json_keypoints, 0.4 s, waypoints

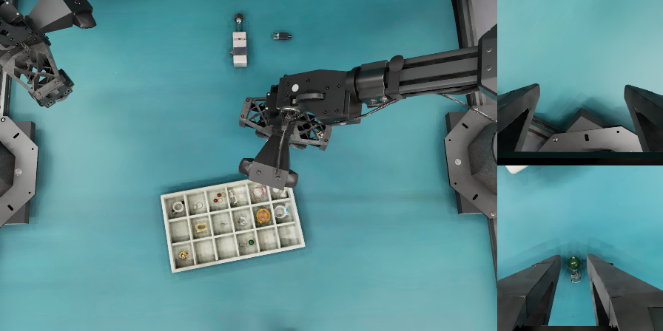R 59 -76 12, -1 -3 -100, 32 95 -3, 18. L 139 314 109, -1 1 -100, -81 -59 0, 63. Camera -152 -8 794, 20 0 -98, -2 -100 0
{"right": {"points": [60.6, -72.9, 132.4, 53.3, -93.9, 13.0, 65.5, -57.9, 12.0]}, "left": {"points": [140.0, 312.7, 228.8, 105.2, 289.3, 109.0, 172.7, 338.1, 108.7]}}

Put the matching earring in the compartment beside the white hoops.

{"right": {"points": [58.6, -72.8, 133.0, 55.3, -85.2, 13.3, 61.7, -66.3, 12.8]}, "left": {"points": [140.2, 312.8, 229.0, 105.3, 289.2, 109.1, 173.0, 338.1, 108.9]}}
